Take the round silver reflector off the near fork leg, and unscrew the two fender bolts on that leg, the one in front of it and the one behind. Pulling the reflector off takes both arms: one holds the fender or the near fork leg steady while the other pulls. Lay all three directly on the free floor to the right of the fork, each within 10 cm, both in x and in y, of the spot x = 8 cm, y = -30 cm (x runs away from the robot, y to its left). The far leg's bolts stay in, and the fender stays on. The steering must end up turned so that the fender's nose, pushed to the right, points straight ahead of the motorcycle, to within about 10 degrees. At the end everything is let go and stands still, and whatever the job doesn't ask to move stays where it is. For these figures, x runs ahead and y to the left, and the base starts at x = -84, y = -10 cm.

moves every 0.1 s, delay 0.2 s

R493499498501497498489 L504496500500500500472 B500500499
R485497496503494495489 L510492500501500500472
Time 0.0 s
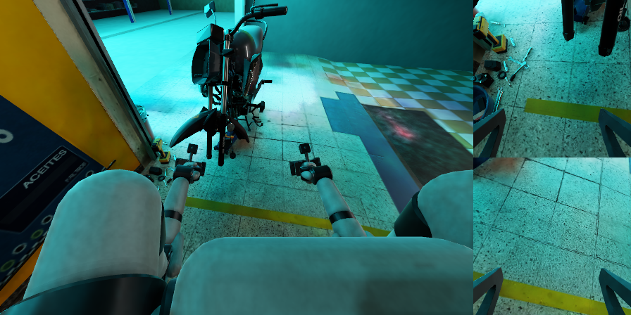C547 R581655383510565576598480504090e573604264 L443656382487566574597522497089e454603265

R474496493505490491494 L520483500503500500485
R471497489506488489500 L529480499503501500500
R480498491504491492500 L525488497
R482497492504491492500 L522487498501501500500e515506495
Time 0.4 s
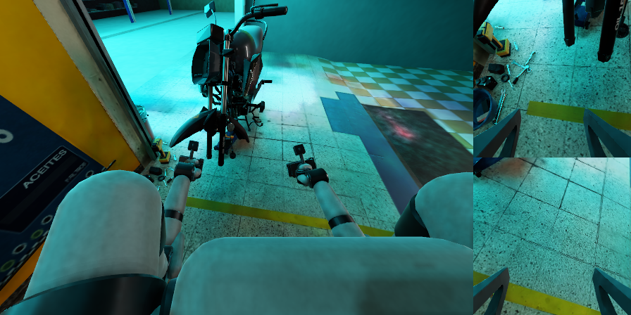C547 R571654381506560580595471514078e574605261 L447649383486564576597523498061e455604264

R477494492506489489500e501503487 L524482498502500500500e519507495
R476495493505490492500e498504488 L525484499
R475500490504490493500 L526483499502501499500
R471496491506489491500 L525481498502500501500
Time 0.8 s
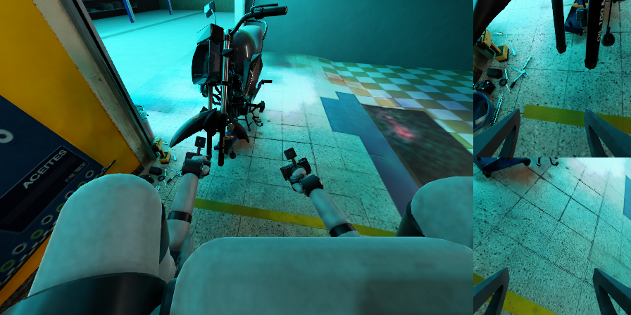C547 R564653378503554584588459523078e576605257 L456642383488562577597522497061e459605263

R475495493505490492500 L523483499
R479497492504491492500 L523482499503500500500e521505497
R476494492506489490500 L524480498503500501500e525505497
R476494493505490492500e499502493 L528484499502501498500
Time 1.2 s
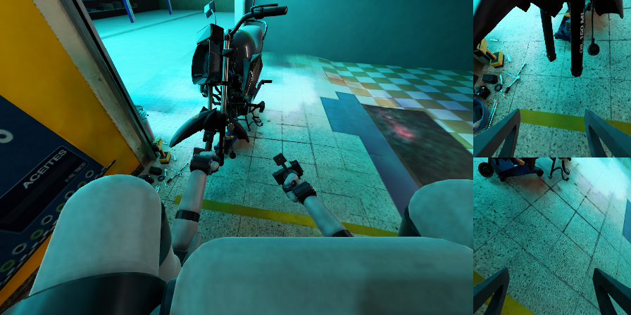C547 R555652376497549587580449531078e577606254 L462635382485560579597525499061e464606263

R477494493505490492500e498502493 L526484500502501499500
R474494492506489491500 L524479499503500500500
R472495492505490493500 L523481499
R476495492505491492500 L522480500503500500500e523501500
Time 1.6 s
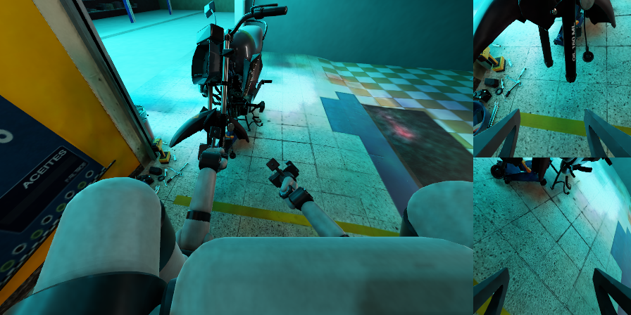C547 R545650372490544589568438538078e578605252 L474628382488558581597524498061e471607263

R477494493506489490500 L523479499e526500500
R476494493505490492500 L527482499502501498500
R478495494505490492500e498501497 L524481500503501499500
R475494493507489490500e498501498 L523478500503500500500
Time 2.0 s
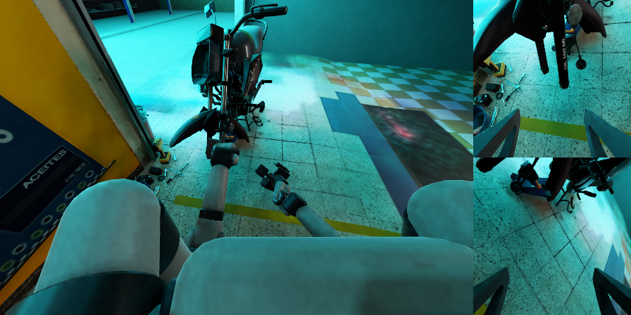C547 R534650369482540590556429543078e579605252 L483620382488555582597523499061e477607264

R476497492505491493500 L522481500e521498501
R474498490504490493500 L520478501503500500500e524497501
R477495493505490492500 L522480499503500499500
R477493494505490492500 L525483498
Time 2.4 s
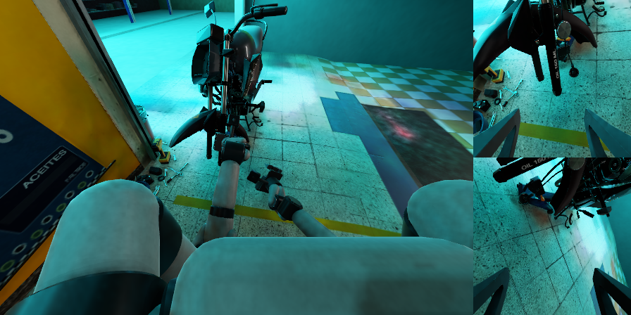C547 R527649366475537590542421544078e579604252 L489612382486552584597525500061e483606265

R487496496503494495500 L510490499
R489497496503495496500e497502498 L508491500
R487498496503494495500e497502498 L509490500502500501500e514498499
R485499495503494495500 L511488501e514497499
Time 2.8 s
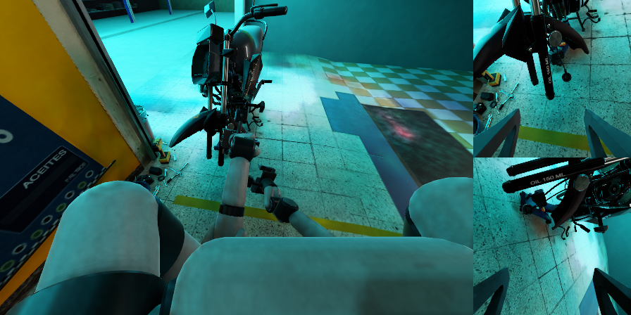C547 R520646365470534589531415543078e579604253 L496609381488552584597523500061e488605265

R485498495502495497500 L512493500
R485497495502495498500 L509496499
R489495498502496498500 L508495500
R490496499502496497500 L506496500501500500500
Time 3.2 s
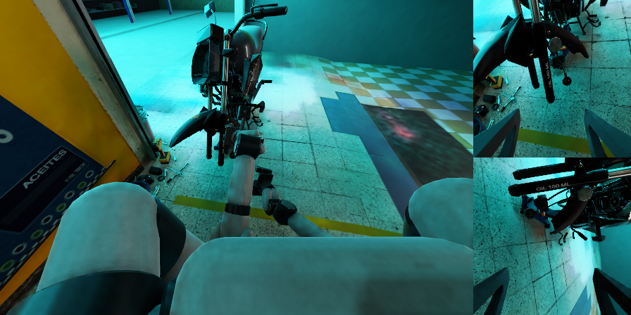C547 R517647362466534588524413543078e579604253 L499605382488550586597524500061e491604266

R490497498502496497500 L505495500
R490497497502496497500 L506494500
R491498497501497498500 L505495500
R494499498e497502497 L503498500
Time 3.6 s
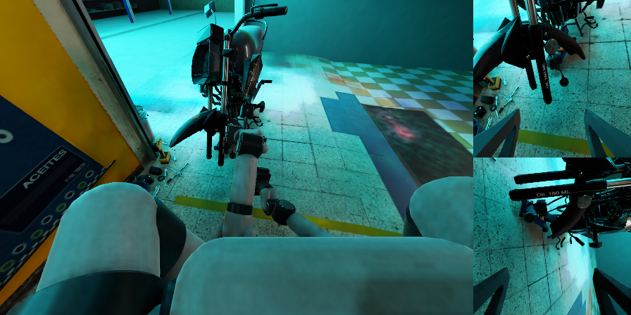C547 R514646362464533587519411542078e579604254 L501603381488550586597523500061e492604266

R497499499e497502497
R497498500
R496497499
R496497499
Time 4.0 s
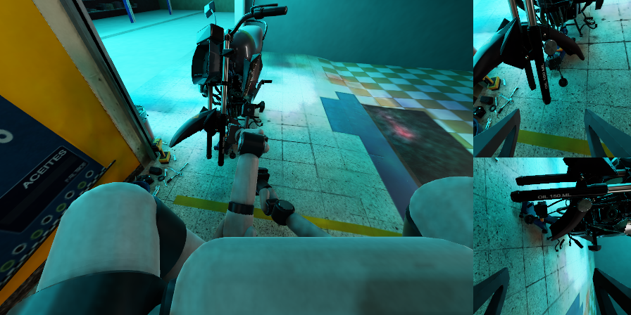C547 R514647362464534587517411542078e579604254 L502603381489550586597523499061e492604266

R497498500
R498499500
hold
hold
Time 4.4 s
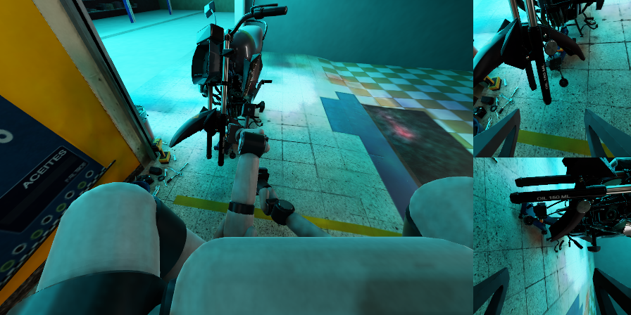C547 R513646362463533587518411542078e579604254 L502603381488550586597524500061e492604267

hold
B505498502
B509495505
B513493506
B516491506
B517491508
B517491508
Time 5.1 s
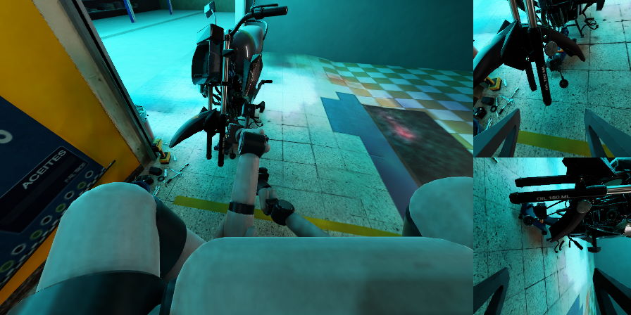C547 R514647364463533587517411542078e581605256 L503604383488549586597524500061e494605268

B517491508
B517490507
B517490508
B517490508
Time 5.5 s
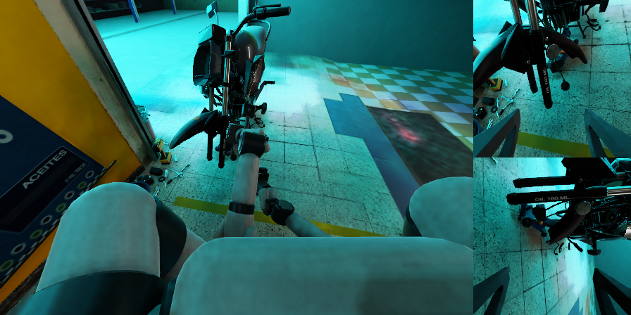C547 R511650358463533587518411542078e576607250 L500607378488549586597524499061e490607263

B517490508
B517490508
B517490508
B517490507
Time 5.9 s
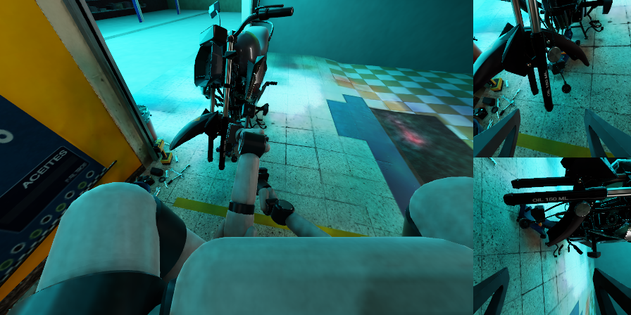C547 R514646361463533587517411542078e581604253 L503603380488549586597524500061e494604265

B517491507
B517491508
B516491508
B516490508
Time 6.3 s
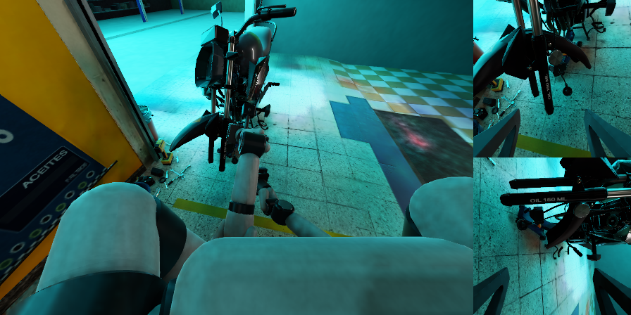C547 R517648364462533586517411542078e585606257 L506605384487549586597524501061e499605268

B516490508
B517490508
B517490508
B517490508
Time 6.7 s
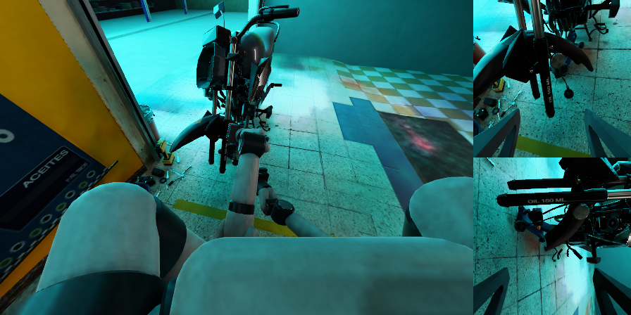C547 R514647363463533587517411542078e580605255 L503604383488549586597524500061e494605268

B517490508
B517490508
B517490508
B517490507
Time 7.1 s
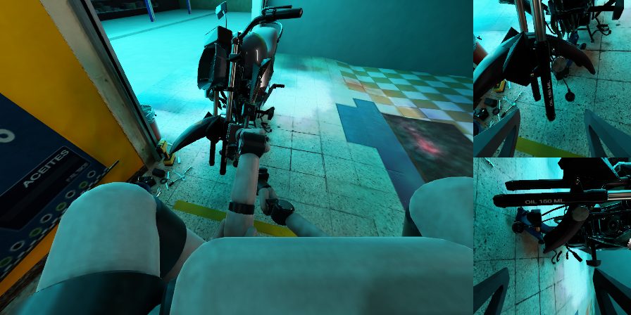C546 R515645364462533586517411542078e582603256 L504602383487549586597524501061e496602268

B517491507
B517491508
B517491508
B516490508
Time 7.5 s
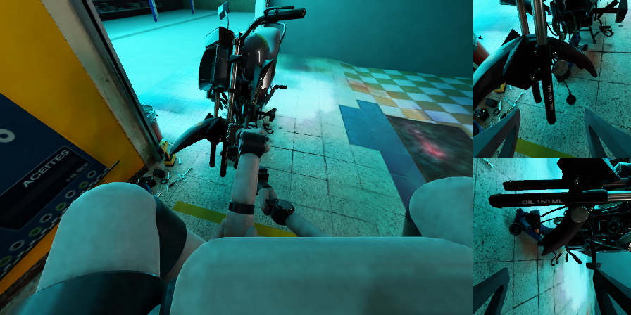C546 R515646366463533587517411542078e581604258 L504603386488549586597524500061e495603270

B516490508
B516490508
B517490508
B517490508
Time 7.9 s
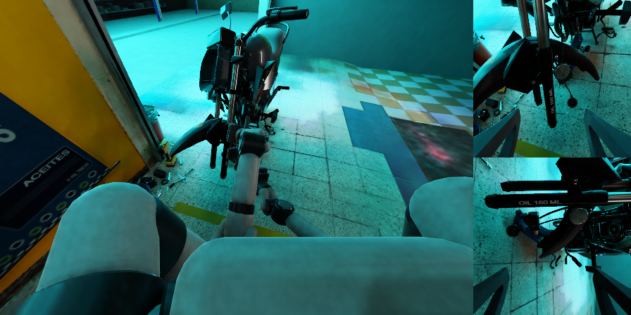C546 R515641369463533587518411542078e580599260 L504598388488549586597524499061e494599273

B517490508
B517490508
B517490507
B517490507
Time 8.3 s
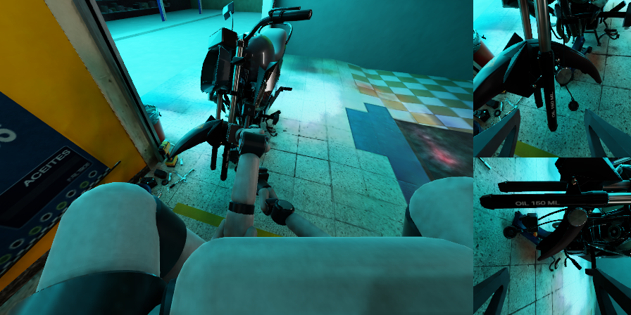C546 R513647364462533587517411542078e580604256 L502604383488549586597524500061e493604268

B517490508
B517491508
B516491508
B516491508
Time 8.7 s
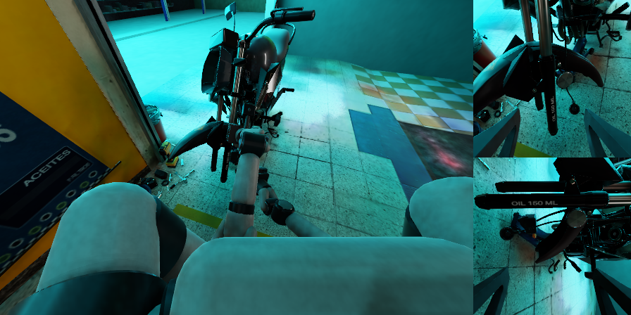C547 R511643364462533586517411542078e577601256 L500600383487549586597524500061e491601268

B516490508
B517490508
B517490508
B517490508
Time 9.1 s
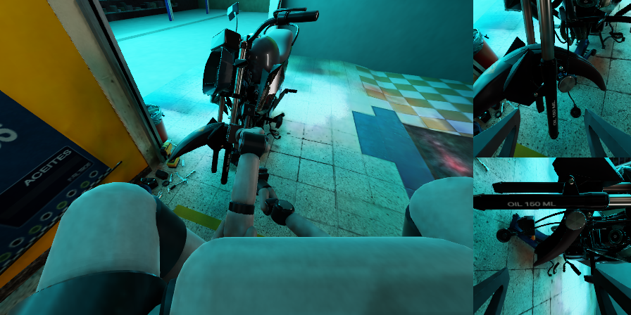C547 R514648364462533586517411542078e581606256 L503605383487549586597524501061e495605268

B517490508
B517490507
B517490508
B517490508
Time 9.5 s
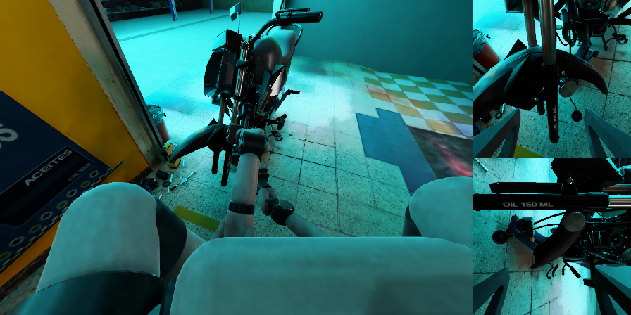C546 R514644365462533587517411542078e581602257 L503601385488549586597524500061e494602269

B516490508
B516490508
B516490508
B517490508
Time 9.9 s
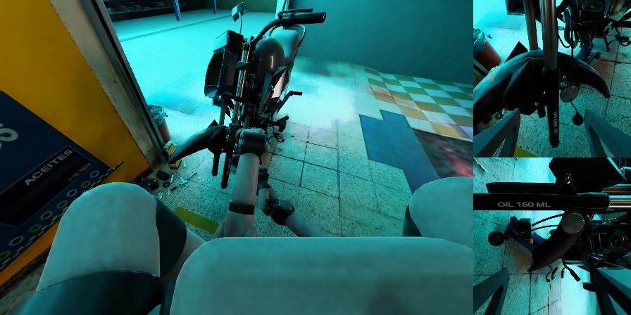C546 R514647366463533587517411542078e580605258 L503604385488549586597524500061e493605270

B517490508
B517490507
B517490507
B516491508
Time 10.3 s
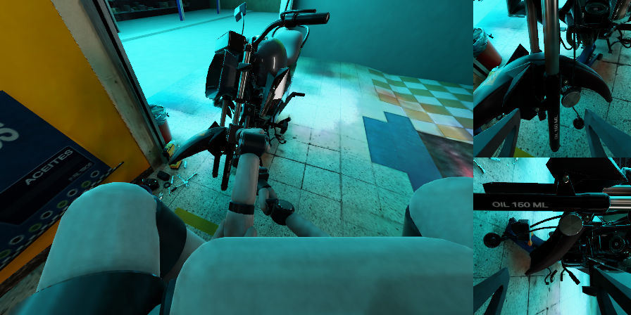C547 R515645365463533587517411542078e581603257 L503602384488549586597524500061e495603269

B516491508
B516491508
B517490508
B517490508
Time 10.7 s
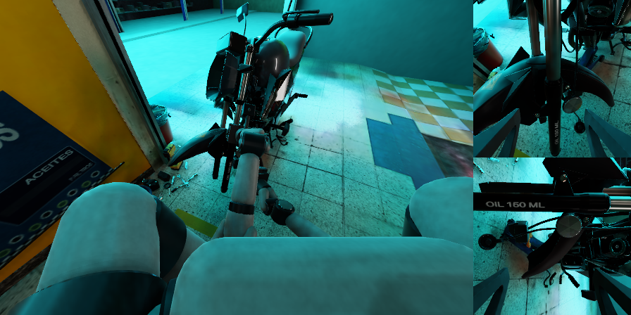C547 R514646365462533586517411542078e581604258 L503603385487549586597524501061e495604270

B517490508
B517490508
B517490508
B516490508
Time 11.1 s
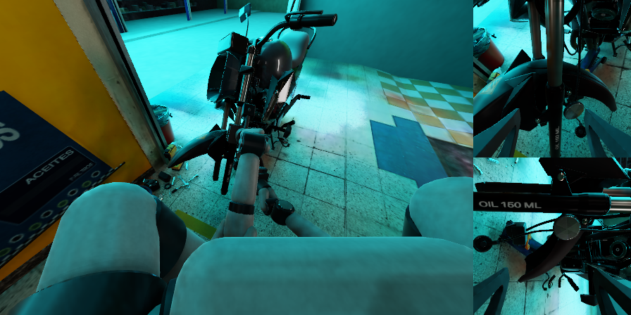C547 R514648363463533587517411542078e581606255 L503605382488549586597524500061e494606267

B516490508
B516490507
B517490507
B517490508
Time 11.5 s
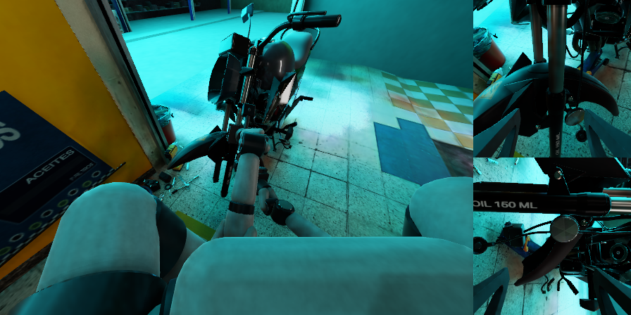C546 R512646364462533586517411542078e579604257 L501603384487549586597524501061e492604269

B517490508
B517490508
B512493506
B508495503
